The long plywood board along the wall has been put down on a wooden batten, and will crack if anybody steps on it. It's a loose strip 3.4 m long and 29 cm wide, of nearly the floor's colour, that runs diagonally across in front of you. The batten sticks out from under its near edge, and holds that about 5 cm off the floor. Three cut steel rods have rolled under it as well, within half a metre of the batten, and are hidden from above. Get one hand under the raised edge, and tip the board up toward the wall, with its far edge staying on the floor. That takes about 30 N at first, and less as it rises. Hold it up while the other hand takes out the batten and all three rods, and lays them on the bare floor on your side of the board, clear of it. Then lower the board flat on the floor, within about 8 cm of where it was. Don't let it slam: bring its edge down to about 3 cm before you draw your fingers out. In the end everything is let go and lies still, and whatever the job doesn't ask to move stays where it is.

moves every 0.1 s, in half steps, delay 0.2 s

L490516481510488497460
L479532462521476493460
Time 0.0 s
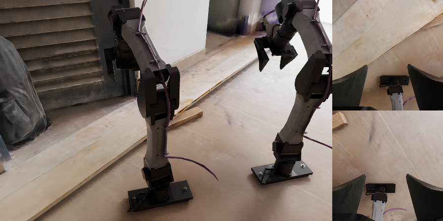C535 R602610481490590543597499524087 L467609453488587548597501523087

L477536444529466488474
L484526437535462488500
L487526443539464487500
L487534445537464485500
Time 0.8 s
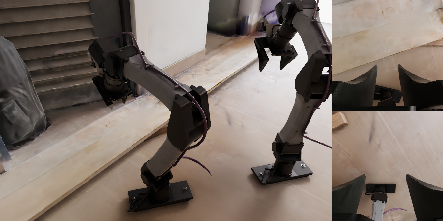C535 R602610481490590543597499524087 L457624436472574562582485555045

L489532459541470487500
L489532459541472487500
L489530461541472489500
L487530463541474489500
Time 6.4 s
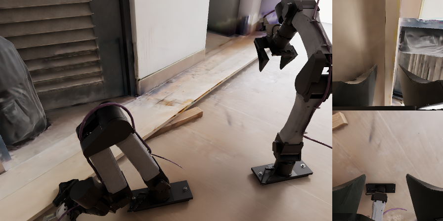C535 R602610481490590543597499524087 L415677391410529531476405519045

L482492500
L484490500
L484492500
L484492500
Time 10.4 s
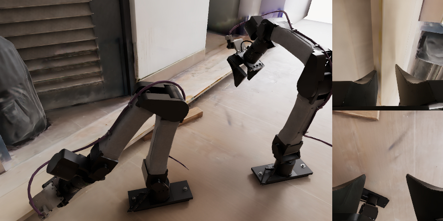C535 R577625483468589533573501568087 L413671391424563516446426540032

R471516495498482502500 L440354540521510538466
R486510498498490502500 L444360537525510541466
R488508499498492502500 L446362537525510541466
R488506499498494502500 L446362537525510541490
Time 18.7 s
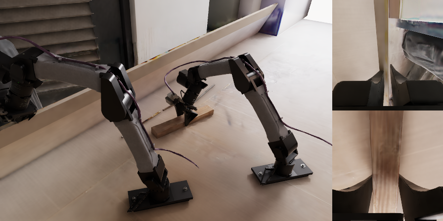C535 R519683490454582466443501582050 L385626415448585499432460561010

R505496505 L496522497
R502496504 L496520497
R500496504 L496522497
R500496504 L496520497
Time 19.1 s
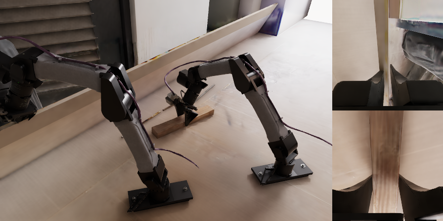C535 R520683490454582467443502582050 L385626415448585499432460561010

R499496504 L496520497
R498496502 L496520497
R496496502 L496522497
R496496502 L496520497
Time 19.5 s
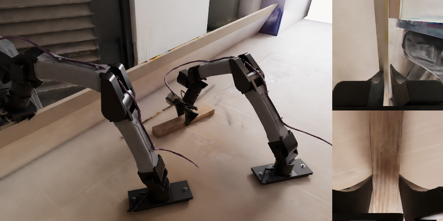C535 R520683491455583467443502582050 L385626415448585499432460561010

R496496502 L496522497
R496496502 L496520497
R496498502 L496520497
R512456501 L496520497
R528414499 L496520497
R540382499503502506490 L496520497
R525364507508500517490 L496520497
R528386501509502521490 L496520497
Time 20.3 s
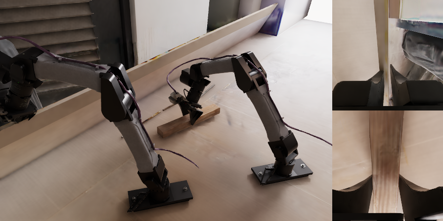C535 R528679489461585465445509583050 L385626415448585499432460561010

R536422496506504519490 L496522497
R537460485500504516490 L496520497
R544490479495506511490 L496520497
R551502474495506511490 L496520497
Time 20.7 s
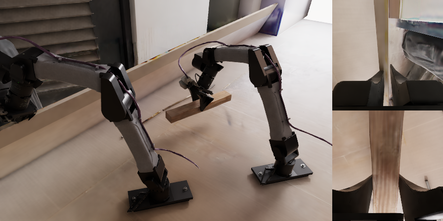C535 R538662491457586473450502586050 L385626415448585499432460561010

R555502475497508512490 L496520497
R558498479500510514490 L496520497
R556498481500510514490 L496520497
R558502481497510512490 L496520497
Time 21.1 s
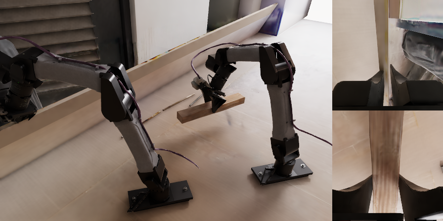C535 R551663489455586475457504590050 L385626415448585499432460561010

R556504481499510512490 L496520497
R556506483500510514490 L496520497
R556506483502510514490 L496520497
R555514485502508514490 L496520497
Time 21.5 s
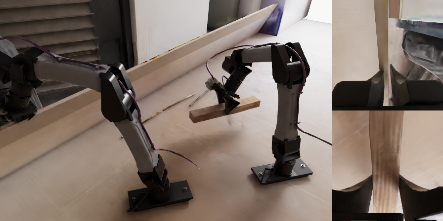C535 R566664486453586480466504594050 L385626415448585499432460561010

R553520485502506514490 L496520497
R537520489502502514490 L496520497
R527534491502500514490 L496520497
R517542494504496514490 L496520497
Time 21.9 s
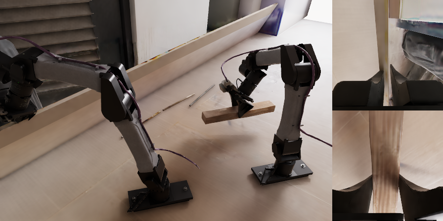C535 R580666484451586484475504597050 L385626415448585499432460561010

R505536493501496512490 L496520497
R497536492499494512490 L496520497
R491538495499494512490 L496520497
R491540493497494512490 L496520497
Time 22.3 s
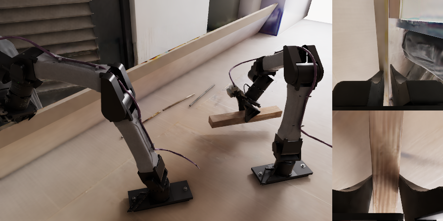C535 R587672483450586487477502597050 L385626415448585499432460561010

R489540491496494513490 L496520497
R485540492496494513490 L496520497
R483540490494496513490 L496520497
R481532490493496511490 L496520497
